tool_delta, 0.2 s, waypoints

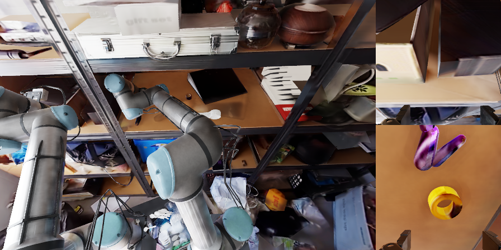R -309 572 777, -2 69 72, -100 0 -3, 88. L -547 518 490, 1 88 48, 100 -2 1, 88. Camera 637, -2 74 67, 100 2 0

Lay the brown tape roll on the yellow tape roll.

R497486503500500500500
